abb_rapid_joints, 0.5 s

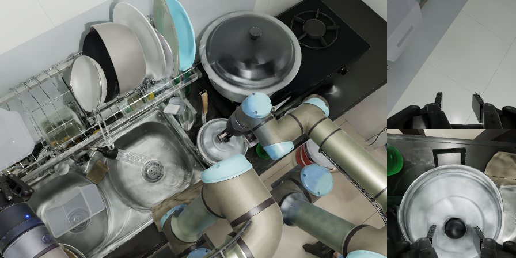R joints 88 -119 132 -112 -83 -1, 317 -89 202, 15 13 -98, -3 99 13, 54. L joints -5 -68 -106 0 14 51, 415 496 715, 98 17 3, -12 53 84, 45. Camera 75 230 1264, 29 -20 -93, -57 -82 0
T_ROB_R: MoveAbsJ [88.4,-119.1,132.2,-112.1,-82.8,-1.2], vmax, fine, tool0;
T_ROB_R: g_MoveTo 53.9;
T_ROB_L: MoveAbsJ [-4.6,-67.7,-105.8,-0.4,14.2,51.4], vmax, fine, tool0;
T_ROB_L: g_MoveTo 45.4;

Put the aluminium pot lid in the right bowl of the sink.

T_ROB_R: MoveAbsJ [88.6,-118.1,133.3,-114.2,-82.9,-0.9], vmax, fine, tool0;
T_ROB_R: g_MoveTo 53.6;
T_ROB_L: MoveAbsJ [-5.7,-62.3,-97.5,-47.8,21.0,83.1], vmax, fine, tool0;
T_ROB_L: g_MoveTo 44.8;
